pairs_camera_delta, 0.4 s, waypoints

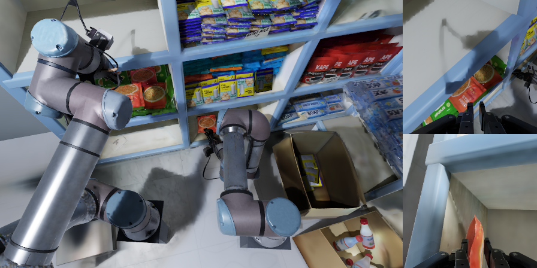R 31 -14 1492, -41 -55 73, -16 -74 -65, 27. L -290 -186 786, 1 2 100, 85 53 -2, 12. Camera 1346, 0 -49 -87

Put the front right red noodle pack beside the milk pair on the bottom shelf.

R: position x=+5 y=+34 z=-34 rotation rx=+0.2 ry=+0.0 rz=+0.0 grip=+1 | L: position x=+0 y=+0 z=+0 rotation rx=+0.0 ry=+0.0 rz=-0.1 grip=-1
